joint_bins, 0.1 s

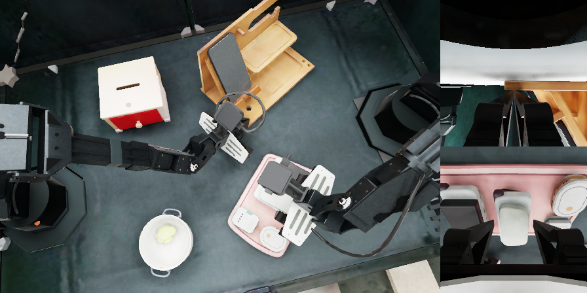R joints 29 9 23 -25 56 89, -135 -107 63, 26 26 -93, -71 70 0, 53. L joints -2 30 23 -56 -38 33, 85 -77 23, 48 -77 -42, 85 53 -1, 0. Camera -181 22 665, 32 -3 -95, -22 -97 -5

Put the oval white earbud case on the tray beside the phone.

128 125 124 130 133 125 255 126 119 132 116 128 137 59
